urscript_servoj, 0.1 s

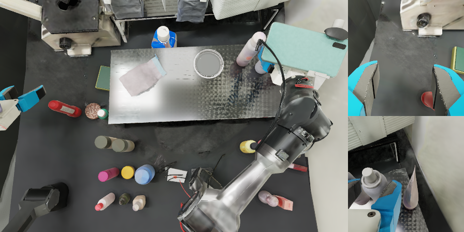R joints -46 74 -77 28 52 104, 360 -505 265, 68 -27 -68, -39 -92 -2, 55. L joints -2 59 -59 6 46 130, 358 271 178, 71 0 -71, -1 -100 0, 79. Camera 120 -193 855, 15 0 -99, -10 -100 -1
servoj([-0.8086, 1.2960, -1.3497, 0.4867, 0.9160, 1.8149]) # right
rq_move(165) # right
servoj([-0.0402, 1.0304, -1.0334, 0.1110, 0.8110, 2.2693]) # left
rq_move(126) # left

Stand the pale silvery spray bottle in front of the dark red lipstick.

servoj([-0.7888, 1.3086, -1.3320, 0.4733, 0.8655, 1.8148]) # right
rq_move(164) # right
rq_move(125) # left
